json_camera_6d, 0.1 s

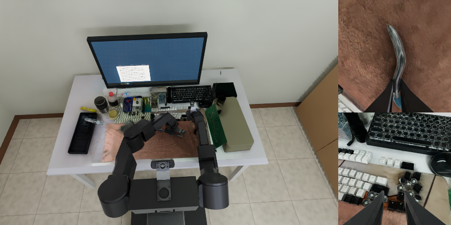R 157 -1 1457, -18 -24 95, 97 -23 13, 30. L 25 144 1436, 10 48 87, -47 79 -39, 10. Camera 1294, -1 -55 -84
{"right": {"position": [0.157, -0.001, 1.457], "rotation": [-0.185, -0.945, -0.269, 0.966, -0.225, 0.129], "gripper": 0.030}, "left": {"position": [0.025, 0.144, 1.436], "rotation": [0.876, 0.375, -0.304, -0.473, 0.792, -0.385], "gripper": 0.010}}

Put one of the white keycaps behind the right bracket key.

{"right": {"position": [0.157, -0.001, 1.458], "rotation": [-0.185, -0.945, -0.269, 0.966, -0.226, 0.128], "gripper": 0.029}, "left": {"position": [0.025, 0.144, 1.437], "rotation": [0.876, 0.375, -0.304, -0.473, 0.792, -0.385], "gripper": 0.000}}
